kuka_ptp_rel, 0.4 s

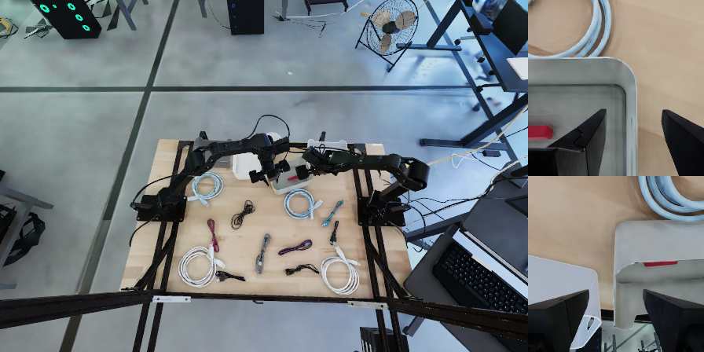R joints -25 88 50 -30 14 41, 185 -183 80, 38 22 -90, -35 93 8, 61. L joints 24 134 117 -68 27 93, 111 -8 86, -39 -23 -89, -34 94 -9, 38. Camera -301 17 1027, 43 1 -90, 2 -100 -1

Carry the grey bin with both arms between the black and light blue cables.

R: PTP_REL {A1 -0.16, A2 0.83, A3 -1.34, A4 2.85, A5 0.24, A6 0.43}
R: GRIP(62.3)
L: PTP_REL {A1 -0.22, A2 0.53, A3 -0.91, A4 1.55, A5 -0.02, A6 -0.22}
L: GRIP(37.7)
